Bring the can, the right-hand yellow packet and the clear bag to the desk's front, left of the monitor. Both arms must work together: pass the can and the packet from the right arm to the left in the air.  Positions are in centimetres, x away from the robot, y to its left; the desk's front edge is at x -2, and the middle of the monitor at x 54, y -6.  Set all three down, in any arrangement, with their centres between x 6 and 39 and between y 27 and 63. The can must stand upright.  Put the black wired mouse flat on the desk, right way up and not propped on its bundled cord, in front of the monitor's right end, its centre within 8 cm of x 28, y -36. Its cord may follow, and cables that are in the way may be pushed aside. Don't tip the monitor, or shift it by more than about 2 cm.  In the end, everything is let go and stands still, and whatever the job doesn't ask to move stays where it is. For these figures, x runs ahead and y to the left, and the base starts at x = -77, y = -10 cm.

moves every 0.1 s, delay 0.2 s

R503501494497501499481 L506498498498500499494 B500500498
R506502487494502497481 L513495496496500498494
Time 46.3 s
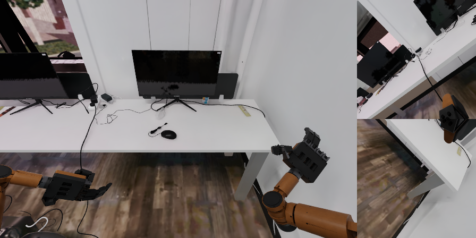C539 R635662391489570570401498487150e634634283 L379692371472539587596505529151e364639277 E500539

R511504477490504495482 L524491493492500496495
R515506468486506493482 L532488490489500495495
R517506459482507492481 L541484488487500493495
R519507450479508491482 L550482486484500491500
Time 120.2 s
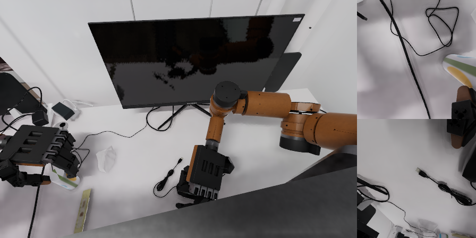C555 R514669292457588521568516572085e604613336 L397650295498594467581521555037e335624247 E488555

R497501497500500500486
R498500497500500500484
R499500498500500500486
hold
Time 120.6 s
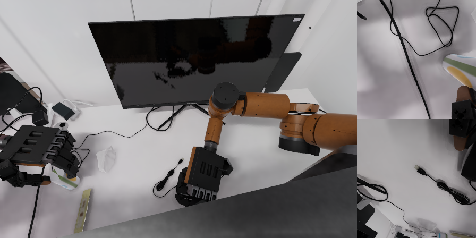C555 R513669291457588521568516572061e603613336 L397650295498594467580521555037e335624247 E488555

hold
R500498500
R500495500
R500492501
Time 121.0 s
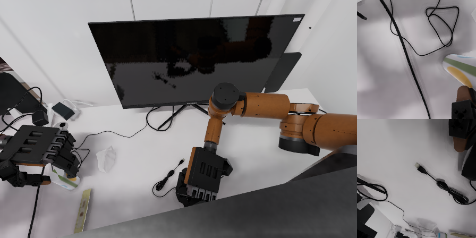C555 R513668291457588521568516572055e603613336 L397650295498594467580521555037e335624247 E488555

R500490501
R500491500
R500493500e500502498
R499497500e499503497
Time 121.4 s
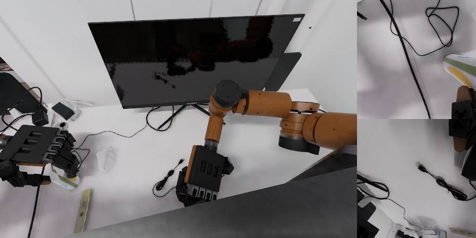C555 R513665291457588521568515572055e603613337 L397650295498594467580521555037e335624247 E488555

hold
hold
hold
R505500502 L500500500501500500540
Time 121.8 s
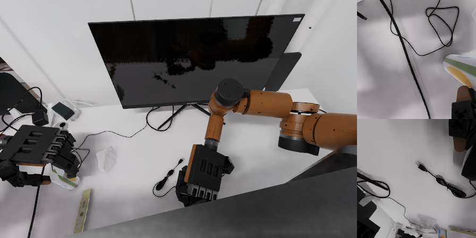C555 R512664291457588521568516572055e604613336 L397650295498594467580521555037e335624247 E488555

R510500504 L500500500501500500540
R519500508500502500500 L500500500500500500513
R525500510500503500500
R533501513500503500500 L500497500
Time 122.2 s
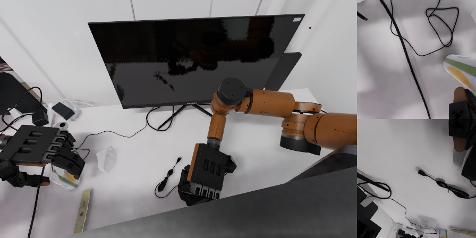C555 R517664293457588522568516571055e609613337 L397650295498594467580521556077e335624246 E488555

R539500515500504500500 L500495500
R542501516500504499500 L500491501
R543501517500504499500e544501491 L500486502
R542501517500504500500e543500488 L500479503
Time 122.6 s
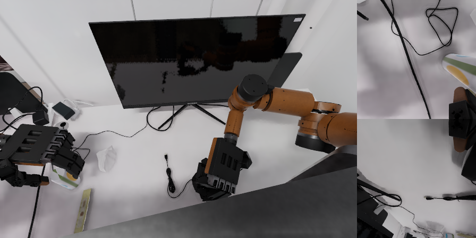C555 R533664299459588524572515568055e626614336 L397647295498594467581521555077e335624247 E488555

R541500516500504500500 L500474503
R543500517500504499500 L500469505
R543501517500504500500 L500466505
R543501516500504500500 L500469505
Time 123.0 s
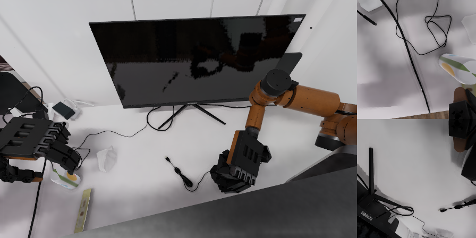C555 R551664306460588526576515563055e644611333 L397636296498594466580521555077e333622251 E488555

R543501516500504499500 L500472505e500497516
R542501517500504499500e531489486 L500480504e503499513
R542501517500505499500e529489485 L501487503
R542500516500505500500 L500494501
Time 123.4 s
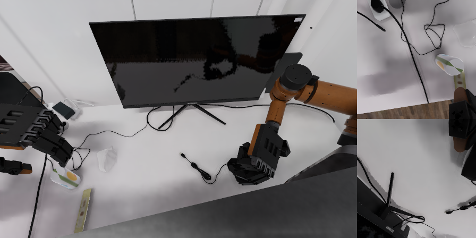C555 R572664314462588529580515558055e661605328 L397624298498594467581521555077e332620257 E488555

R543501516500504500500
R538502514499503499500
R533503512499503499500
R525506510
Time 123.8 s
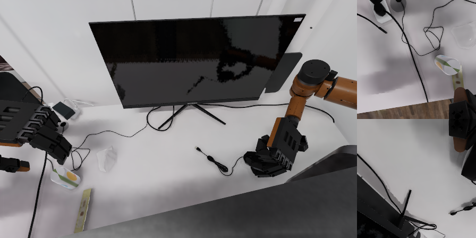C555 R587664320463588530582516554055e670600324 L397623298498594467581521555077e332620258 E488555

R518508507500502499500
R509508504 Le506503502
R504508501 Le507503502
R501507500e498506496
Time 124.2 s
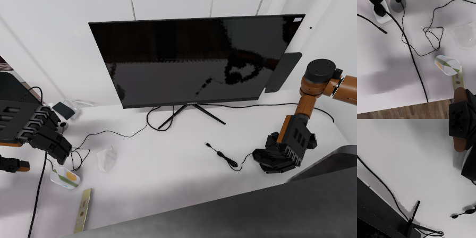C555 R595667323465588532584515552055e673598323 L397623298498594467581521555077e332620258 E488555

R500505500e498506496
R500502500500500501520
R501500500500500500520
R501498501500501500525
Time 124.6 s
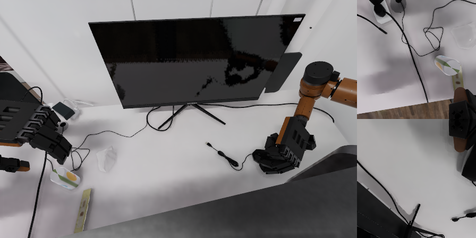C555 R596669323464588532584515552068e672599322 L397623298498595467581521555077e333621259 E488555

R502498501500500500519
R503498501500500500519
R503498502500500500512 Le506503502
R503498502 Le507503502
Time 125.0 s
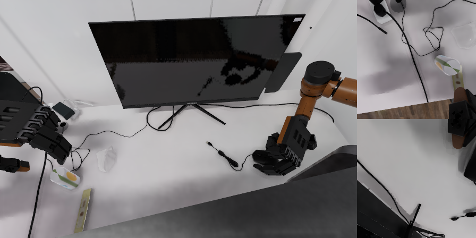C555 R596669323464588532584515552102e673598322 L397623298498595467581521555077e334621259 E488555

R502498502
R502498501
hold
R500495501
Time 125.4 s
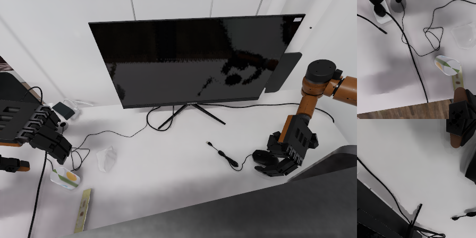C555 R598668324464588532584515552106e673598322 L397623298498595467581521556077e335621259 E488555

R500490501
R500483500
R500477500
R501476501 Le506503502
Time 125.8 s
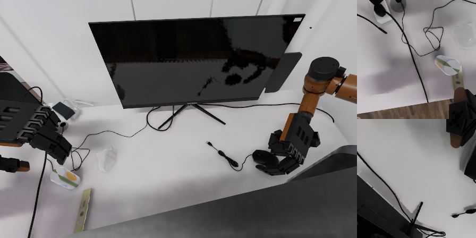C555 R598663324465588531584515552106e675596322 L397623298498595467581521555077e335622260 E488555

R501476501 Le507503502
R500482500
R500488500
R500493500
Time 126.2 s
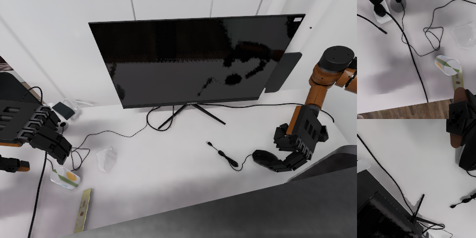C555 R598653324464588532584515552106e677591323 L397623298498595467581521556077e336622260 E488555

hold
hold
hold
hold
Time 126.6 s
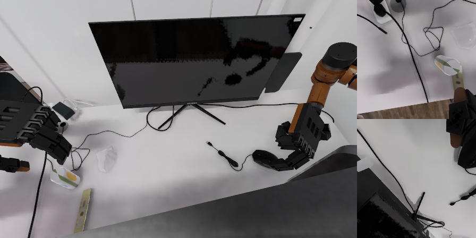C555 R598652324464588532584515552106e678590323 L397623298498595467581521555077e336622260 E488555

hold
hold
hold
hold
